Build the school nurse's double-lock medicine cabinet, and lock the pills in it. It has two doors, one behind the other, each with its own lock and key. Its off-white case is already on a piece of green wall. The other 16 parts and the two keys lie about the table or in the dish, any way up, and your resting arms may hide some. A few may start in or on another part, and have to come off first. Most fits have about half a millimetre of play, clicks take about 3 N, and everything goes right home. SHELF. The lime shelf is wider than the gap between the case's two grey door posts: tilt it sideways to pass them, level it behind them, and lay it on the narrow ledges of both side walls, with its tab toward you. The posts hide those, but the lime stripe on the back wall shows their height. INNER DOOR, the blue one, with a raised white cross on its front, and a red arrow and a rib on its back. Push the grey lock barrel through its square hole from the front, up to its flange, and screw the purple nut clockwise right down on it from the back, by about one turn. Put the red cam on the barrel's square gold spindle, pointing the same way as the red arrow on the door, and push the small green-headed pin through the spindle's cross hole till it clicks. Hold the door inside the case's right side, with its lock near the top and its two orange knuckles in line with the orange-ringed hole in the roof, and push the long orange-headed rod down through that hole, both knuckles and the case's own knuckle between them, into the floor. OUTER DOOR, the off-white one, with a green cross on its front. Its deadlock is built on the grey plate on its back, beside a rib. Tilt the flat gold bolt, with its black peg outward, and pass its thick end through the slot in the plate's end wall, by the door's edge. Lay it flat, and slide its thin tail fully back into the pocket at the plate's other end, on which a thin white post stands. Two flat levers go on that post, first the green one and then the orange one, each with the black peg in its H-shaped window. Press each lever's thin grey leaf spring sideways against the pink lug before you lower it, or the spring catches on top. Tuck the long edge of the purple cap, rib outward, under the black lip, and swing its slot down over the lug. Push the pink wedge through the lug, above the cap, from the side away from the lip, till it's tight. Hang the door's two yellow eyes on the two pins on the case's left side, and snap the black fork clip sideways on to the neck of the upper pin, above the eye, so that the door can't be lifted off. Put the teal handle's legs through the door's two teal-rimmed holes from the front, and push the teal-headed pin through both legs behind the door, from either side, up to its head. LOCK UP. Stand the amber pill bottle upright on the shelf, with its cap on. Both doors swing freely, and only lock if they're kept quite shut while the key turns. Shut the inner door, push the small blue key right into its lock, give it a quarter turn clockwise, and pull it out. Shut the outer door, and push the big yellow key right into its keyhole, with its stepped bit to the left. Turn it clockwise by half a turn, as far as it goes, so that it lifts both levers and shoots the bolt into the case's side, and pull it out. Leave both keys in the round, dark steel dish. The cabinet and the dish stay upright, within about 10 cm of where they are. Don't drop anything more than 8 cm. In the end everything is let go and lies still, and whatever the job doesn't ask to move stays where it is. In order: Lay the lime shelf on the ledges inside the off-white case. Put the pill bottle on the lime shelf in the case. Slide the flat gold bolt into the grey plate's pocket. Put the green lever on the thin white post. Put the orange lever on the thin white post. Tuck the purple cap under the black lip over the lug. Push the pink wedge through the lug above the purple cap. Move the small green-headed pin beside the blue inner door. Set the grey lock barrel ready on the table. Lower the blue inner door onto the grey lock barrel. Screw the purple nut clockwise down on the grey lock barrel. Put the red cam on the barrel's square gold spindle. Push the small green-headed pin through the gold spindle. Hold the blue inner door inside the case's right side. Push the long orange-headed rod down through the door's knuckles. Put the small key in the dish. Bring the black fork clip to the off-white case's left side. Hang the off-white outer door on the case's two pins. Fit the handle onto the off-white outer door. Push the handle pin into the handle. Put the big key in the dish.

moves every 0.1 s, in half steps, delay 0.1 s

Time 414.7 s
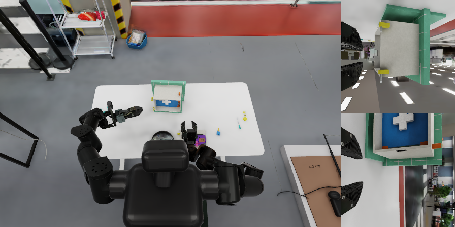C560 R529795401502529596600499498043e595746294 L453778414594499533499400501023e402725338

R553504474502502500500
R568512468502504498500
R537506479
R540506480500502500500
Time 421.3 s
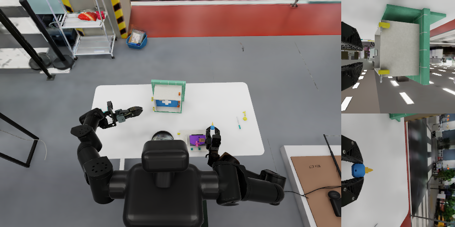C560 R567798392515532594599498485025e610731283 L453778414594499533499400501023e402725338

R442482518e474532504
R430478522
R456480518
R456482516502498502490
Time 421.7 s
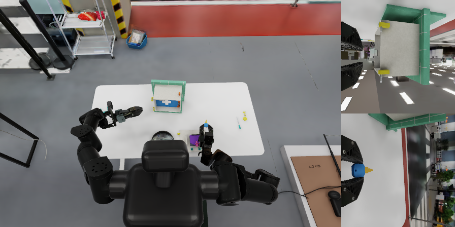C560 R556795395514531594599498486025e606737285 L453778414594499533499400501023e402725338

R442482518
R426476522504498501490
R456482516
R458486514
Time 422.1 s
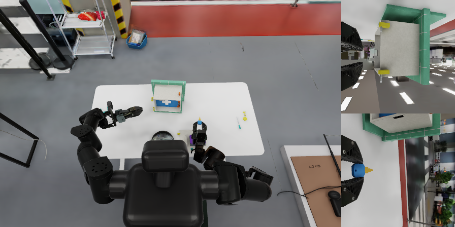C560 R546792399513530595599498487025e600742288 L453778414594499533499400501023e402725338

R444482520502498500490
R429476524
R458484514e471522506
R458486514e467522507
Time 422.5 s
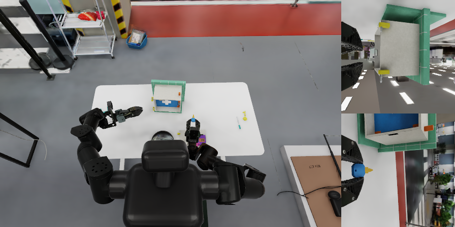C560 R535789402512529595599498488025e594747292 L453778414594499533499400501023e402725338

R446484518
R433476524502498502490
R458486516
R460488516
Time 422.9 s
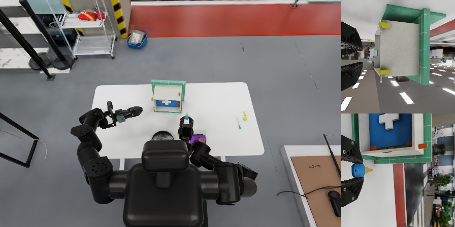C560 R524786406511529595599499489025e586751295 L453778414594499533499400501023e402725338

R446484520502500500490
R430476522
R460488514
R460488514502498500490e463512509
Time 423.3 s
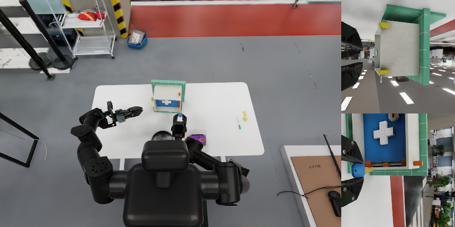C560 R513783409510528595599499489025e578754299 L453778414594499533499400501023e402725338

R446486520e449514513
R432480522
R462486515
R460486516502498500490
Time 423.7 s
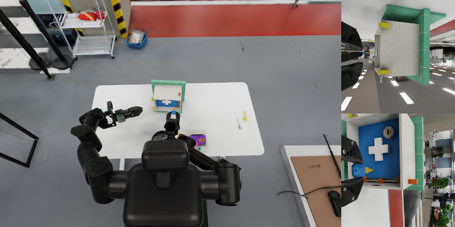C560 R503781412510528596600499490025e569756303 L453778414594499533499400501023e402725338

R446486520
R436478521504498501490
R460486514
R469492512
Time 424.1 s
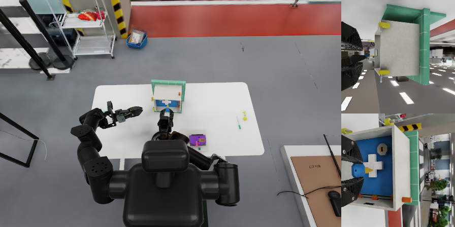C560 R492778415508526596600499492025e561757307 L453778414594499533499400501023e402725338

R467490513
R467488511e480490529
R475492510e488490528
R481492509
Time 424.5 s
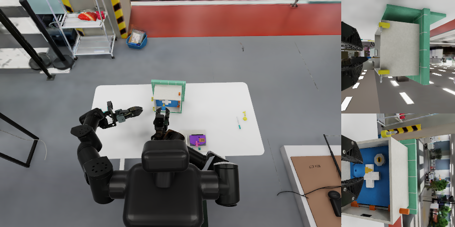C560 R486776418508526596600499491025e556756311 L453778414594499533499400501023e402725338

R482494504
R487494506
R487494506
R487494506e497490519
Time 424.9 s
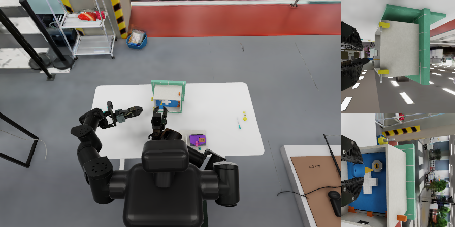C560 R483775419508526596600500492025e553755313 L453778414594499533499400501023e402725338

R487494506e497490521
R493494505
hold
hold
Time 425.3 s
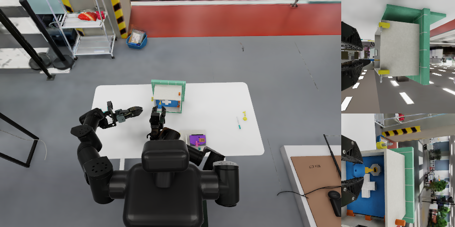C560 R481775419508526596600499492025e552754316 L453778414594499533499400501023e402725338

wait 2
R497498510498502500490
R497498521496502499490
R501498524
R503500522
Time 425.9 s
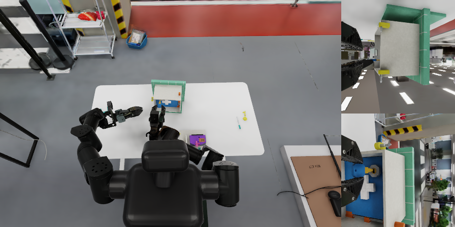C560 R480775422509528596600499491025e550753318 L453778414594499533499400501023e402725338

R502500518
R502498518e503488522
R500498514e503486524
R502498514
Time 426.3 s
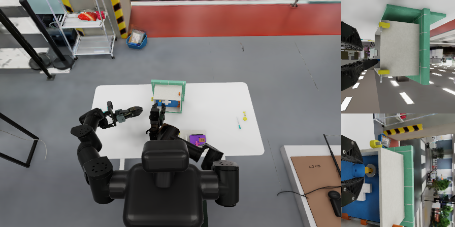C560 R481775425509528595600499491025e550752320 L453778414594499533499400501023e402725338

R502498514
R500498512
R499496508
R501496506
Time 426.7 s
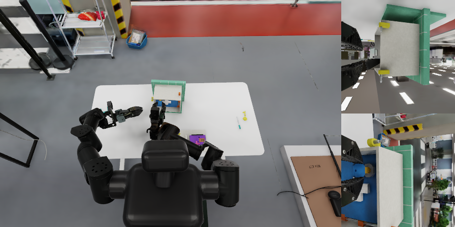C560 R481775427510528595600498491025e550751322 L453778414594499533499400501023e402725338

R501496506
R501496506
R501496506
R501496506
R501496506
R501496506
R501496506
R501496506
R501496506
R501496506
R501496506
R501496506502500516490
R501496506502500532490
R501498504503500538490
R503498504504500540490
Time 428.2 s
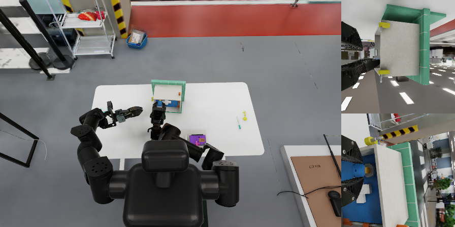C560 R481775427506528596599513490025e551752319 L453778414594499533499400501023e402725338

R503498506504500540490e514506486
R503498506503500538490e513504490
R503498504505498536490
R503498504505500538490
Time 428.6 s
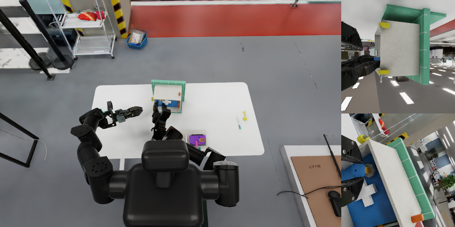C560 R481775427498527596591541490025e553754315 L453778414594499533499400501023e402725338

R505498505503500538490
R505498505503500538490e500506486
R505498503503500538490e501504490
R505498503505500536490
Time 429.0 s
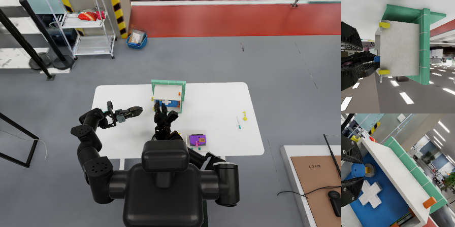C560 R481775427491523597575565492025e552756310 L453778414594499533499400501023e402725338

R505500503503502536490
R505500503503502538490
R505500503503502538490
R505500505503502536490e495502497
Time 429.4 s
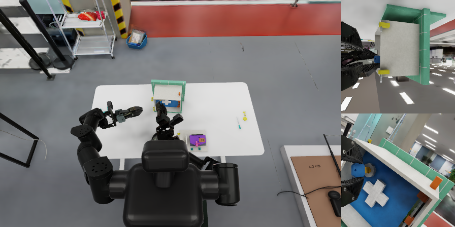C560 R481775427485517597555583494025e551758306 L453778414594499533499400501023e402725338

R505500505503500538490e500500500
R505500503503500536490
R505500503503502536490
R505502505501502538490
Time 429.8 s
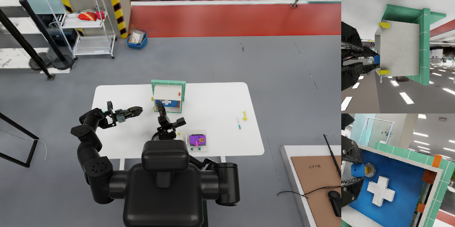C560 R481776427481510598530595496025e549759304 L453778414594499533499400501023e402725338

R505502505501502538490e497500496
R507502505501500538490e502500502
R505502503503500536490
R507502505503502536490
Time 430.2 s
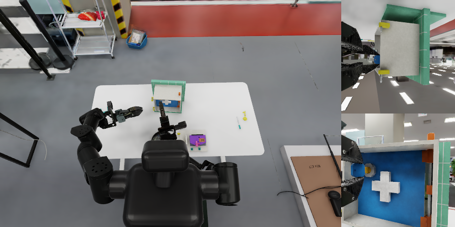C560 R481776427479502598502600498025e548759302 L453778414594499533499400501023e402725338

R507502505501502520490
R507502505e507498509
R507502505e510498511
R505502503
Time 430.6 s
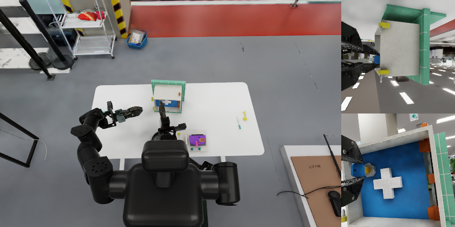C560 R481776427480498598490599499025e547760301 L453778414594499533499400501023e402725338

R506502503
R507502505
R507502505
R506502503
R506502503
R507502505
R507502505
R506502503
R506502503
R505502493497500494490
R504500483498500488490
R503500475499502492490
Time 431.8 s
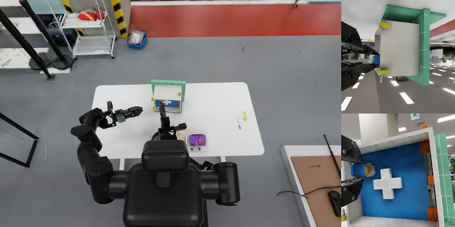C560 R482776426480500598493600499025e548760301 L453778414594499533499400501023e402725338

R501502476e518500501
R501504476e523498507
R501498490
R501498490502498498490
